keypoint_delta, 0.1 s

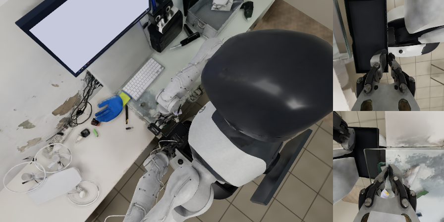R -17 961 138, -10 94 -32, -75 14 64, 0. L 42 1005 0, 39 84 38, 69 1 -72, 2. Camera 983, 0 98 22, 100 0 0

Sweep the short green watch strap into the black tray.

R502502499502499501502500501 L498500502496500503503500497
